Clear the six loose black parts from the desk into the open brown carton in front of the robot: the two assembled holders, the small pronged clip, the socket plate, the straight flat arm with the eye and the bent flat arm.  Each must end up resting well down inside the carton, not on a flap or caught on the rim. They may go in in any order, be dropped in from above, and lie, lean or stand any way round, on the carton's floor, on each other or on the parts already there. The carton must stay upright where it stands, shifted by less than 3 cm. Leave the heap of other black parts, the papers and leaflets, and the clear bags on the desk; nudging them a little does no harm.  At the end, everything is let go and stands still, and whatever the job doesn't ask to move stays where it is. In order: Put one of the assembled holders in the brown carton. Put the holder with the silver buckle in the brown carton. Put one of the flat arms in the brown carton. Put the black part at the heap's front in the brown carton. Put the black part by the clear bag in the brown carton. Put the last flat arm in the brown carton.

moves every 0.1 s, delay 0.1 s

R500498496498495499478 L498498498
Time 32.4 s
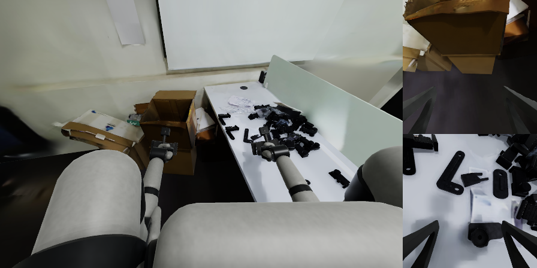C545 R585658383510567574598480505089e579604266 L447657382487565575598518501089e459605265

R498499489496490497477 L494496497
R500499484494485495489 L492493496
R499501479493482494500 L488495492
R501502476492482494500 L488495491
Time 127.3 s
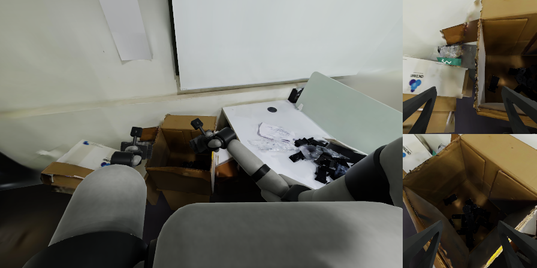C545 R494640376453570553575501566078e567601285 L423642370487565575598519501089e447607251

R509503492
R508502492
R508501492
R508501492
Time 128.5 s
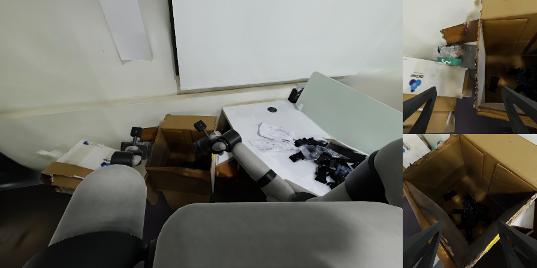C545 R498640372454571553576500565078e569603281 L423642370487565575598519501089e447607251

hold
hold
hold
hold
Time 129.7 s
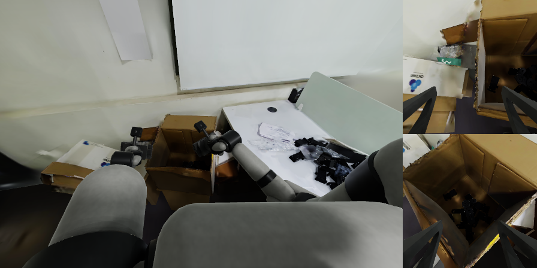C545 R498640372454572553576500565078e569603281 L423642370487565575598519501089e447607251

done
